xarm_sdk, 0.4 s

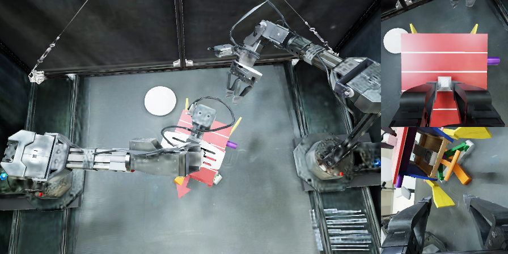R 186 -145 206, -68 48 -55, 69 15 -71, 51. L 29 -25 257, 41 -20 -89, -42 -91 1, 20. Camera -160 -4 981, 32 -1 -95, -7 -100 -1
right.set_servo_cartesian([186.3, -145.3, 206.4, -128.0, -26.0, 73.3])
right.set_gripper_position(642)
left.set_servo_cartesian([29.0, -25.1, 256.9, 179.5, -27.0, -24.9])
left.set_gripper_position(244)

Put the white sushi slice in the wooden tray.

right.set_servo_cartesian([208.4, -168.3, 210.3, -125.5, -13.5, 58.0])
right.set_gripper_position(653)
left.set_gripper_position(3)
